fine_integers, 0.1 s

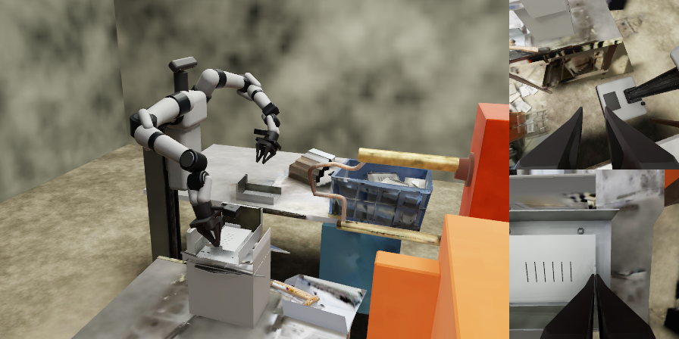R 411 -588 277, 34 0 -94, -1 -100 0, 2. L 326 40 324, -18 -66 -73, -97 26 0, 29. Camera 928 -1647 938, -33 88 -34, 94 35 0
41115,-58763,27698,30938,-94,5434,220,32589,3951,32420,15081,-19684,5948,2855

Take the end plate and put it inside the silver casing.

41191,-58812,27011,30876,-114,5428,0,32602,3947,32440,15080,-19688,5952,2964
